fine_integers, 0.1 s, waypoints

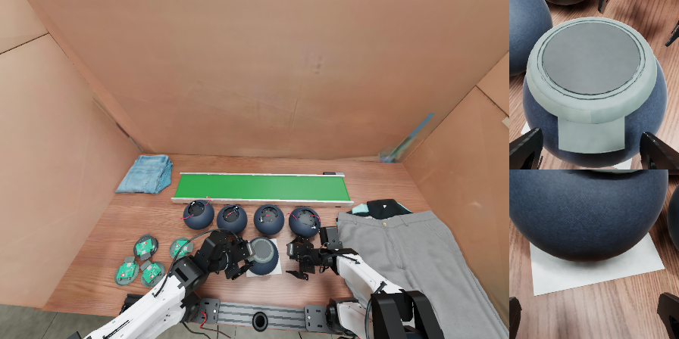R 180 -102 56, 13 76 -64, 99 -6 14, 93. L 160 60 109, 34 -67 -66, -90 -42 -3, 64. Camera -46 13 850, 64 5 -76, 6 -100 -1
18033,-10192,5650,-17450,-17553,-9492,9308,15967,5987,10937,21288,-13708,9856,6441

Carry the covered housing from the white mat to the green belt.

18065,-10257,5580,-17479,-17622,-9484,9360,15045,7835,11557,21382,-13710,9650,6762
